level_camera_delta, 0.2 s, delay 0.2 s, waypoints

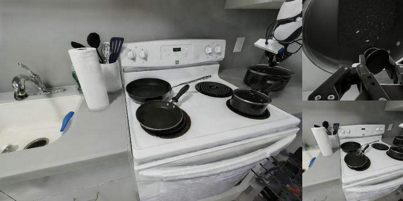R 760 217 762, 38 90 24, -20 -18 96, 36. Camera 373, -1 53 84, 100 2 0

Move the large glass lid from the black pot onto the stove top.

R473427480500486500464
